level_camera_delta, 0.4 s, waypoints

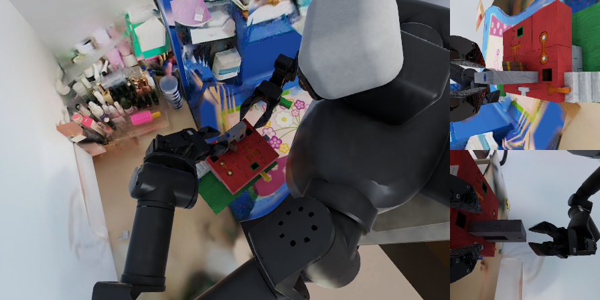R 77 872 415, -57 -1 -82, -82 1 57, 47. L -11 791 326, 55 70 45, -64 0 77, 29. Camera 1000, 0 94 34, 100 0 0

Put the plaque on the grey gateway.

R501500500500500500501 L476501504500494489511
